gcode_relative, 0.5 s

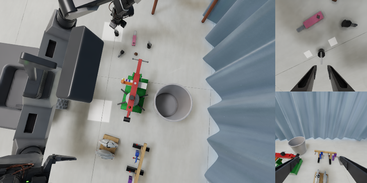R 153 -333 520, 83 1 -55, 2 -100 0, 94. L 115 526 134, -23 11 -97, -43 -90 0, 26. Camera 365 -89 1080, -2 16 -99, 99 15 0

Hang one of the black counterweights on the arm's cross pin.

T2 G91 G1 X-6.2 Y5.0 Z-33.4 A0.4 B0.0 C2.6 S25.7
